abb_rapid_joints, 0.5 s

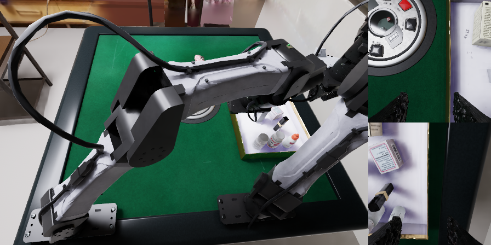R joints -41 110 97 -77 0 -42, 274 -465 141, 0 1 -100, 0 -100 -1, 44. L joints -69 135 129 -72 -30 -66, 261 -207 137, 53 2 -85, 0 -100 -3, 42. Camera -69 3 557, 54 -10 -84, -9 -99 7
T_ROB_R: MoveAbsJ [-41.3,110.1,97.0,-77.2,-0.1,-41.7], vmax, fine, tool0;
T_ROB_R: g_MoveTo 43.9;
T_ROB_L: MoveAbsJ [-69.2,134.9,128.9,-72.5,-30.2,-66.1], vmax, fine, tool0;
T_ROB_L: g_MoveTo 42.2;

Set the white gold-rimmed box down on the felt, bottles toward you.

T_ROB_R: MoveAbsJ [-41.3,110.3,97.2,-77.4,0.1,-41.8], vmax, fine, tool0;
T_ROB_R: g_MoveTo 44.3;
T_ROB_L: MoveAbsJ [-69.1,134.6,129.0,-72.9,-30.4,-66.3], vmax, fine, tool0;
T_ROB_L: g_MoveTo 43.4;
